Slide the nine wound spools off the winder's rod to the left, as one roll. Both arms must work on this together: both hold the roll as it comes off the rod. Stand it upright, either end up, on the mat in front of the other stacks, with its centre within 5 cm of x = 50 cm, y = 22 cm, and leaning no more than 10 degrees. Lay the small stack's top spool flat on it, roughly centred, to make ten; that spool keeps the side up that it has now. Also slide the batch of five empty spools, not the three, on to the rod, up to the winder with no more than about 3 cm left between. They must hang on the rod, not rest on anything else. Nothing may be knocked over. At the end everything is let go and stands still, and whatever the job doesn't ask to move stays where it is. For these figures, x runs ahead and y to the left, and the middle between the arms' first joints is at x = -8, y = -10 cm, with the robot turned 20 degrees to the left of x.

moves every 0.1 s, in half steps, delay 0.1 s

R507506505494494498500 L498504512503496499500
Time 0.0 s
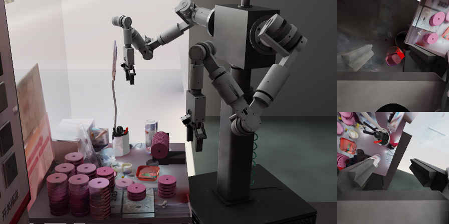C520 R444657803501600501465499594074e468622849 L522656581499600500470499595076e569624567

R510512512491492497500 L498510523503492497500
R514516514491492497500 L495512526506492496500e503490486
R514516514490490498500e521488565 L497512526506494496500e506484477
R509510512494494498500e509480557 L500508517
R508508513494494498500 L498508516503496497500
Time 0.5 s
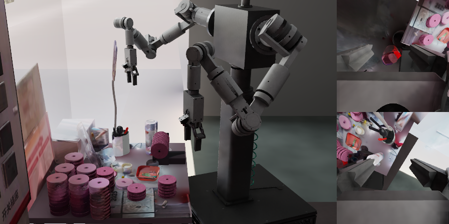C520 R447660804503600492457509590074e473622858 L521657586500600504464496593075e568623565

R510512512491492497500 L498512523504492495500e502490490
R515516516489490496500 L496512528504492495500e503488486
R514514514489490496500 L497512525505492498500
R509510512494496498500 L499508515
R509510512496496499500e518492532 L498508516503496497500
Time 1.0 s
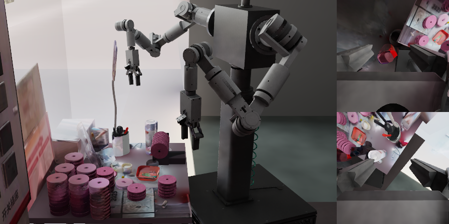C520 R451663805507598483449518584074e480622868 L519659592501600508459493591075e568622565

R512512513491492497500e525490541 L497512525504494495500e498494495
R514514516489490496500 L496514528504492495500e498492493
R514516514491490497500 L497512525504492495500
R507510511494496498500 L499508515
R509512512494496498500 L498508516503496497500
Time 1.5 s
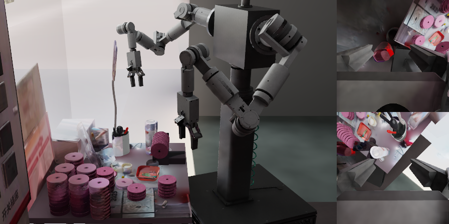C520 R454665807511596475442527577074e487621876 L518660598503599512453491588075e567622565

R515514512491490497500 L498512523505492498500
R518516515489490496500 L497512526505492498500
R516516514489492496500 L496512528506492496500e496502505
R509510510497496497500 L500510517e499498497
R510510508496494499500 L501508515501496496500
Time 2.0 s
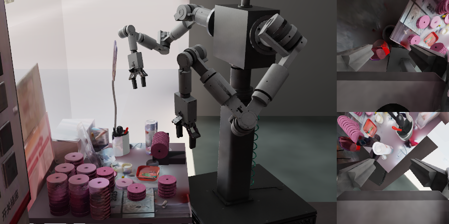C520 R458668810515593467437535569074e494621882 L516662604504598517448487584075e566623568

R514514509490490498500 L498510523503494497500
R517516511489492496500 L497512526505492498500
R519514511489492494500 L497514526506492496500
R510510508495496496500 L499510515
R511510506496494501500 L499508515501496496500
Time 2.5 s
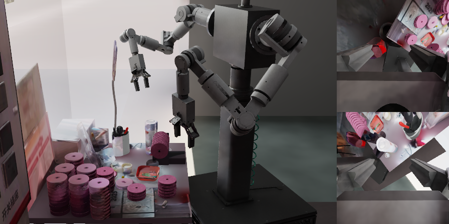C520 R462671811521590461432542560074e500621885 L514664609505598521443485581075e565624570

R516512508491490501500 L497512525503492497500
R518514509490492498500 L496514528505492498500
R519514507490492498500 L497512526506492496500
R511510506496494501500 L501510515503496497500
R511508504497496503500 L499508515503496497500
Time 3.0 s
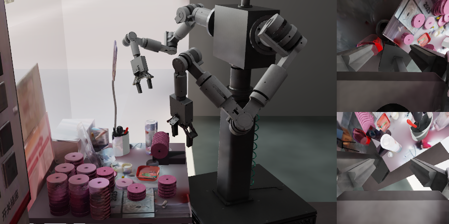C520 R466673811524586455427547550074e505622887 L513665615505597525438483576075e564626573

R516510504491494507500 L497510525504492495500
R519514505491492507500 L496512528504492495500
R521514506491492507500 L497514526505492498500
R513508505496496505500 L501510515
R514508503496496505500 L501510515501496496500
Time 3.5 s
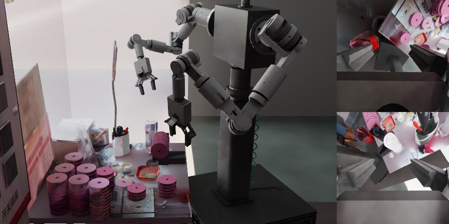C520 R471675811522584450420545540074e515623889 L511667621505595530433481571075e563628576

R519512501491492507500 L497512525504494495500
R521514501491492507500 L497512526506492496500
R521512501491492507500 L497512526506492496500
R514508503497496503500 L501510515
R516508502497496503500 L500510517501496496500
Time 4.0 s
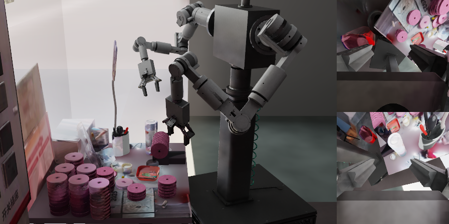C520 R476677810520581444415542530074e524624890 L509669626505594534428479567075e563630579

R522512499493492508500 L497512525503492497500
R524514498491492507500 L497512526505492498500
R523512500491492507500 L497512525506494496500
R516508502494496504500 L500510517
R516510502495496502500 L500510517501494496500
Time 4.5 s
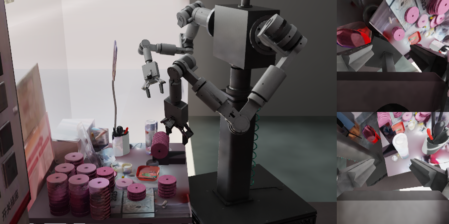C520 R481679809519577440410538521074e533624890 L508670632504592538424478562075e563631583

R522512499493492508500 L498512523503492497500
R526514499491492507500 L499512527505494498500
R526512499491492507500 L498512529504492495500
R516508502497496503500 L500510517501494496500
R516510502497496503500 L501510515503496497500
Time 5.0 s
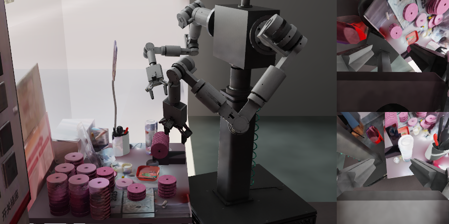C520 R487681808518574435406533511074e541625890 L506672638503591542420477556075e564633586

R522512497492492505500 L499512521503494497500
R527514497492492505500 L497514525504494495500
R525514496494492506500 L497512525506494496500
R522512499494494506500 L499510521503494497500
R520510497492494505500 L499512521503494497500
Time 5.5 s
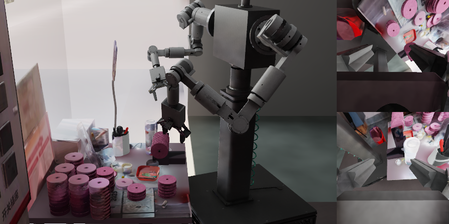C520 R493683806519570431404527501074e548625888 L505673643502589546417476550075e564635589

R522512491492492505500 L497512525505492498500
R521512489493492508500 L499512525504492495500
R523510489491492507500 L499512525504494495500
R515508495495494502500 L499510519
R512508491497496503460 L499512519503494497500
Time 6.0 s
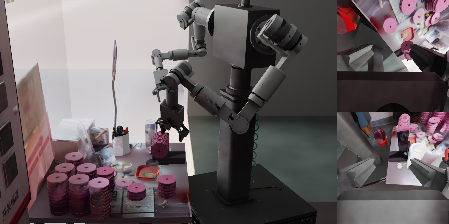C520 R498685803519565426402520492074e554626886 L503675649501587549414476544075e565637592

R514510484494496506460 L499512525505492498500
R516510480492496505460 L499514527506492496500
R516508480493494508460 L497514525504492495500
R510506491496496505473 L501510515
R506506489499502502488 L503510516503496497500
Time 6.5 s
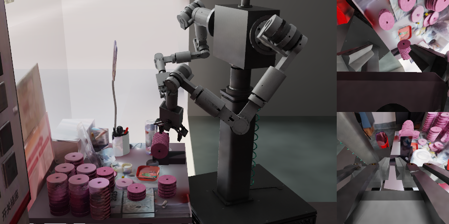C520 R502686798519561423402512486006e558627882 L501677655499585553410475537075e566639596

R505506481499504502500 L500512523503494497500
R506506477497506503500 L499512525503494497500
R506508477497506503500 L497512525504494495500
R506508483 L499512519503494497500
R502504482499504502500 L500510517503496497500e508508520
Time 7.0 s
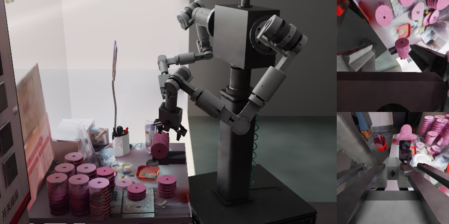C520 R503686792514559420401509490000e563628878 L500678660497583556408476531075e567640599

R502504477e519508477 L502510518503496497500
R503506475499502502500 L502510518503496497500
R503504475499504504500 L500510517503496497500
R501504475499504504500 L500510517503496497500
R501506475499504502500 L502510518501496496500
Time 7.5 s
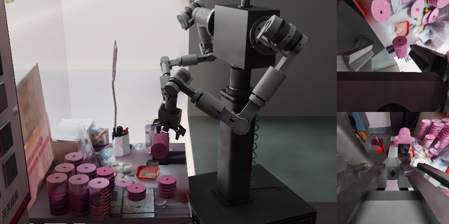C520 R503686786510558419400506492000e567630873 L498679664496581559407476527075e568641602

R501506479499504502500 L503510516501496496500
R502504482 L501510515503496497500
R501504479499502502500 L500510517503496497500
R501504475499504504500 L501510520501496496500
R501504475 L502510518501496498500e507502498
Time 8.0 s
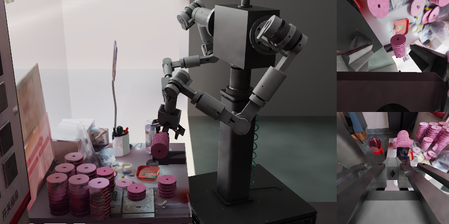C520 R503686778505556418400503496000e571631868 L497681668495579561405477522075e569642605

R503506475497502501500 L500510517503496499500e508502495
R501506475497504501500 L502512518503496497500
R501504473499504502500 L501512520503496497500
R501504485 L502510511
R500504487 L502508511501496496500
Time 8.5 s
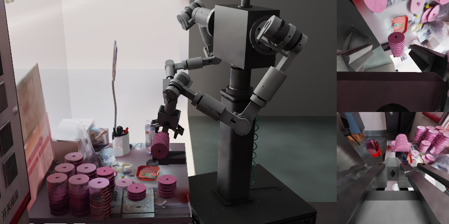C520 R503686771502555416400501498000e574633863 L496682672493577563404477517075e570643606

R499504480501502503500 L502510518
R498504476502502505500 L501512520503496497500e505500493
R500504477502502505500 L499512519503496497500e506500489
R499504474 L501514515501496498500
R498504476503502503500 L502512518503496499500
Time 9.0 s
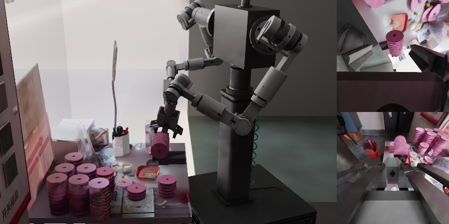C520 R503686765498555417400497500000e576634859 L495683676491576564403478513075e571643606

R498504476 L501512520503496497500
R500504477503502503500 L502512518501496496500
R496504475504502506500 L502512518503496497500
R496504475502500505500 L502512518503496497500e505500491
R496504477502500505500e496504501 L504512518501496496500e504500489
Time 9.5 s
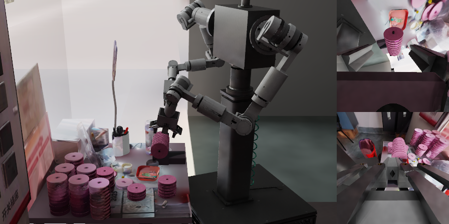C520 R502685758495556418400493502000e578635854 L494685680489574566403478509075e572644609

R496504475504502506500e495502502 L503514516501496496500
R499502474505500504500 L503514516503496497500
R497504478503500503500 L502512518503496497500
R498504489 L505510510
R498506487503500503500 L505510510e500498487
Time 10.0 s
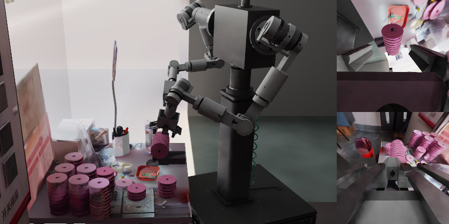C520 R500685750491558419401488502000e577636852 L493687685488573568402480504075e573645608

R497508480504502506500 L503514514e498496487
R496506475504502506500e493504502 L503514514
R496506475e485506507 L503514516
R494508476504500506500 L503514516
R496508477504500506500 L503514516
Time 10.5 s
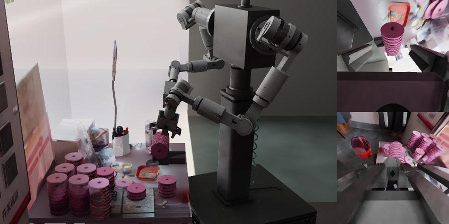C520 R499685744487559420401484504000e576638850 L492689687488573568402480503075e573644608

R496506477505500504500 L503512516e498498493
R496510477506502502500e482512496 L503514514e497496490
R496514477508502501500e477514498 L505516515
R493516478510500502500 L505516517
R494514476509500499500 L503516514
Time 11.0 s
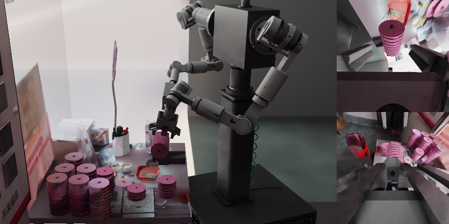C520 R497686737484562423402481504000e574640846 L492691691488573568402480503075e572644608

R495514479509500499500 L503516516
R495514479508500501500e472516490 L505516517e496498492
R495514479508502501500e468514499 L505514515e495496490
R498510489506500500500 L505512508
R497510490506500500500 L505512508
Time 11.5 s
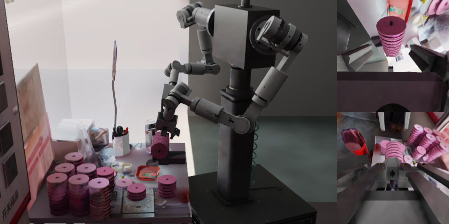C520 R496688731484567428402481504000e568644840 L491693695488573568402480503075e571643608

R495514490 L505512510
R496512488504500499500e475510499 L504512512
R497514490506500500500e471512504 L505512510
R495514492506500502500 L505512510e496496488
R496512492504500499500 L505510508e495494485
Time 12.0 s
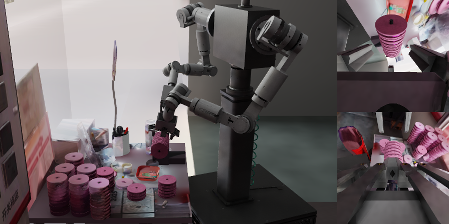C520 R495690727483570430402481504000e564646838 L491695697488572568402481503075e570643609

R498510495504500499500e478508501 L504512506
R498510495e475508506 L504510506
R498510495504500499500 L506510506
R497510497 L506510506
R498510499504500501500 L506510506
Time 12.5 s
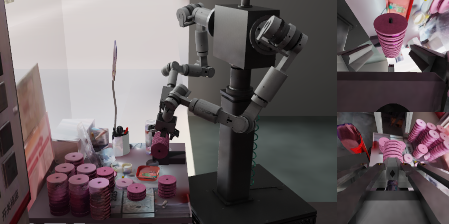C520 R494691725483572432402481504000e560648836 L491696698488572568402481503075e569642608

R498510499e480506508 L504508506e498496489
R498510499504500499500e475506510 L507508505e496496488
R498510499 L506508502
R498508499 L505508504
R500508500 L505508504
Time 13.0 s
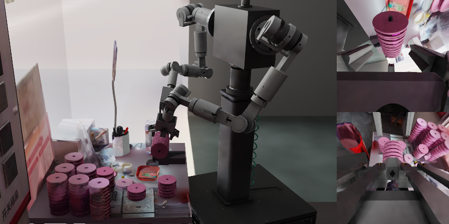C520 R494691723483573433402481504000e557649835 L490697699488573568402480503075e568642607

R500510500 L505508504
R498510499504500499500e483504505 L505508504
R498508499e479504505 L507508505
R498508499 L507508505e498496489
R499510502 L507508505e496496488
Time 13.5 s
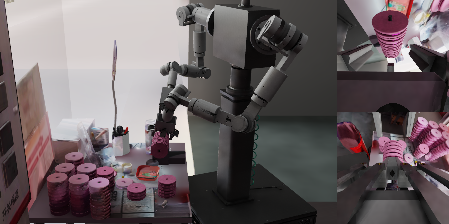C520 R494692722484573434402481504000e555649835 L490697700488572568402480503075e568642607

R499510502504502501500 L508510503
R498508499 L506510502
R497508501e481504506 L505508504
R499508502e481504510 L506506502
R500508506 L506506502
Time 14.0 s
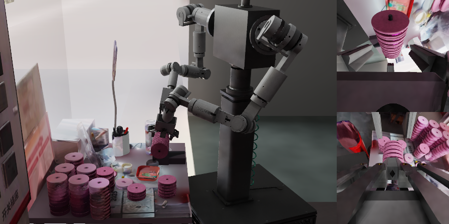C520 R494693721483574435402481504000e554650834 L490698701488573568402480503075e567641606

R498506506 L506508502
R501506504 L506506500
R501506503 L504504499
R499504502 L502504501
hold
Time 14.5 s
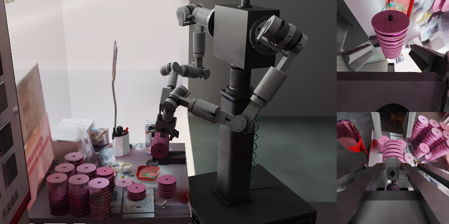C520 R493693721483574435402481504000e553650835 L490698701488573568402481503075e567641606

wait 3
R500502500 L499500502
R498504499 L499502502
R496504501 L499504502
R497504501 L499506502
R498504499 L499506504
R496504499e486502503 L499504504
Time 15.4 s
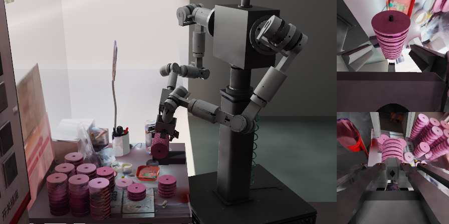C520 R493694722483575436402481504000e552650835 L490699701488573567402481503075e567641607

R496504499e486502503 L499504502
hold
R498502499 L501504503e495496490
R497502501 L499504504e495496490
R497504501 L499504502
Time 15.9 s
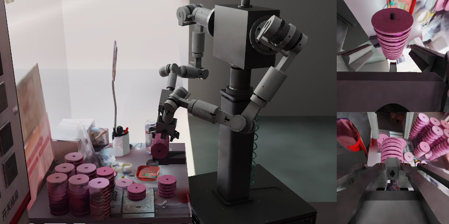C520 R492695721483575436402481504000e551650836 L491700702489573568402481504075e567641607

R496504499 L499504502
R496504499 L499504504
R496504499 L499504504
R497504501 L499504502
R497502501 L499504502
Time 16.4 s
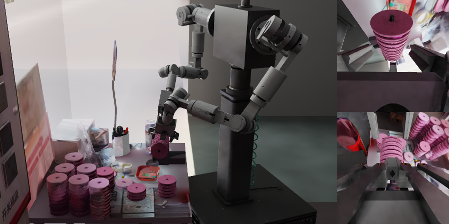C520 R491696721483575436402481504000e550650836 L490701702488573567402481503075e567641606

R498502499 L499504504
L499504504
R500504500 L499504504e495496492
R498504499 L499504502e495496490
L499504502
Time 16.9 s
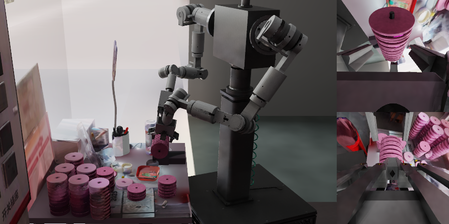C520 R491697721483575436402481504000e550650836 L490702704488573568402481504075e566640607

R500502500 L499504502
R500504500 L499504504
L499504502
R498502499
R498504499
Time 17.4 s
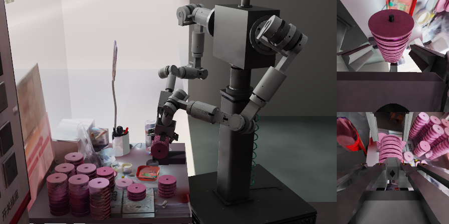C520 R491697721483575436402481504000e550650836 L490703703488573567402481503075e566640606

R499506497
R499506497
hold
R500502500
R498504499
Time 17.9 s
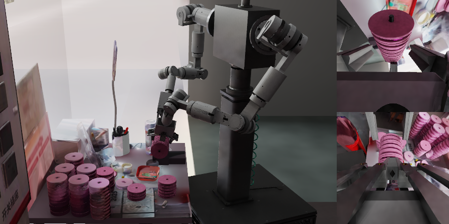C520 R490698721483575436402481504000e550650836 L490703703488573567402481503075e565640606

R498506499 Le495496490
R498504499 Le495496490
R500500500
R500500500
hold
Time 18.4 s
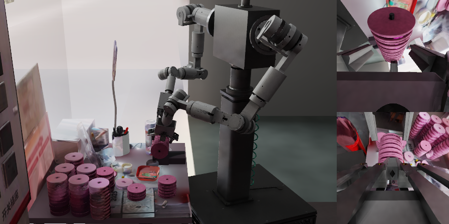C520 R490699721483574435402481504000e550650836 L490703704488573568402481503075e565640606

hold
R500504500 L499504502
R498506499 L499508504
R500504500 L499510504
L499510504
L499508504
L499508504
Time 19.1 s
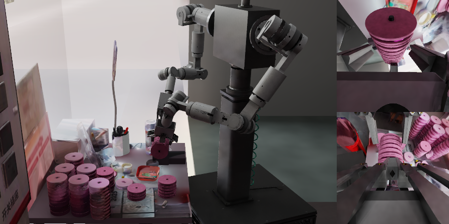C520 R490699720483574435402481504000e550650836 L490706704488573567402481503075e565640606

L497508503
L499506502
L499506502
L499506504
L499504502
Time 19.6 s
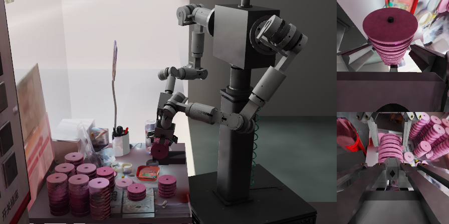C520 R490699720483574435402481504000e550650836 L489708705488573567402481503075e564640607

L499504502
L499506502
L499504502e495496492
L499504502e495494490
L498506499
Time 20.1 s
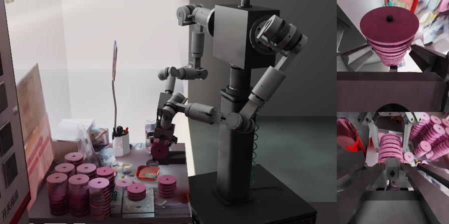C520 R490699720483574435402481504000e550650836 L489708705488573568402481504076e564639607

L498504499
L499502502
L499504502
L497506501
L497506501
